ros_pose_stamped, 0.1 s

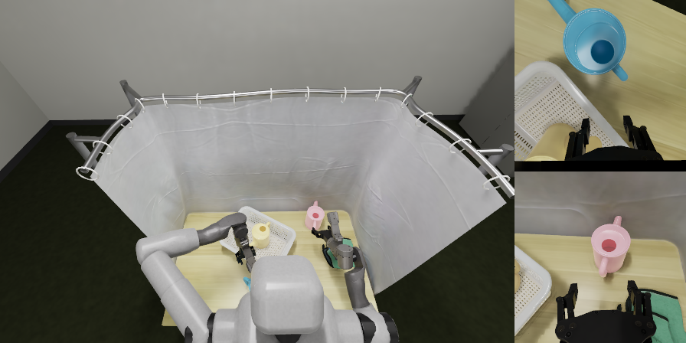R 462 -228 197, 79 12 -60, 14 -99 -1, 72. L 321 138 163, -16 -9 -98, -43 90 -1, 49. Camera -95 60 1265, 66 2 -75, 1 -100 -2
right_pose: {position: {x: 0.4619, y: -0.2279, z: 0.1966}, orientation: {x: -0.893, y: -0.059, z: -0.444, w: 0.036}}
right_gripper: {position: 0.0724}
left_pose: {position: {x: 0.3210, y: 0.1378, z: 0.1629}, orientation: {x: 0.217, y: -0.972, z: 0.024, w: 0.089}}
left_gripper: {position: 0.0493}

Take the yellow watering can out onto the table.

left_pose: {position: {x: 0.3379, y: 0.1349, z: 0.1636}, orientation: {x: 0.140, y: -0.988, z: 0.012, w: 0.070}}
left_gripper: {position: 0.0504}
